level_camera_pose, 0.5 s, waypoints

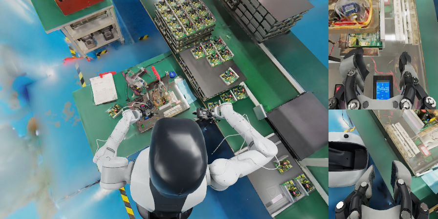R 234 1076 293, -81 59 1, 2 0 100, 31. L -74 1167 369, 74 54 40, 48 0 -88, 61. Camera 1299, 0 95 31, 100 -1 0
R558769323419559501502500600031 L481792342574554540548500412061

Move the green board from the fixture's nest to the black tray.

R558769323419559501502500600032 L495796349575553540548500412060
